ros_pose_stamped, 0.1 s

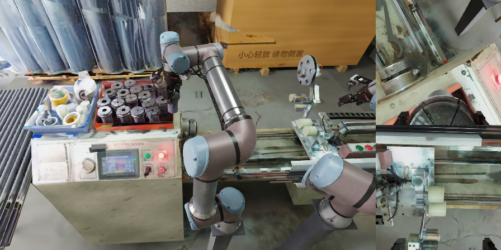R 374 -341 582, 48 -1 -88, -1 100 -1, 87. L 428 529 603, -1 0 -100, -87 49 1, 76. Camera -427 496 1288, 70 -3 -71, -4 -100 0
right_pose: {position: {x: 0.3745, y: -0.3411, z: 0.5823}, orientation: {x: -0.007, y: 0.969, z: -0.004, w: 0.246}}
right_gripper: {position: 0.0870}
left_pose: {position: {x: 0.4279, y: 0.5287, z: 0.6034}, orientation: {x: 0.507, y: -0.862, z: -0.003, w: 0.006}}
left_gripper: {position: 0.0760}

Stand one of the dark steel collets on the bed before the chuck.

left_pose: {position: {x: 0.4285, y: 0.5122, z: 0.6174}, orientation: {x: 0.508, y: -0.862, z: -0.002, w: 0.002}}
left_gripper: {position: 0.0361}
